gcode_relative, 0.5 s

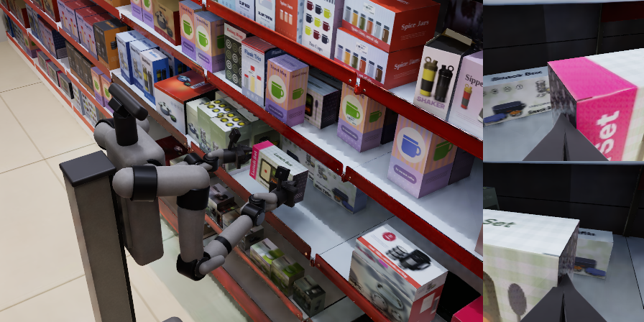R 597 -71 -115, 95 29 -4, 30 -96 1, 0. L 594 168 -113, 96 -29 -4, -29 -96 -3, 0. Base. Camera -443 -1294 1072, 46 69 -56, 83 -55 0

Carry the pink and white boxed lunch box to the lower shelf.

T1 G91 G1 X8.8 Y15.8 Z-53.0 A0.2 B0.3 C0.4 S0.0
T2 G91 G1 X7.6 Y15.9 Z-56.5 A-0.5 B1.0 C-0.2 S0.0
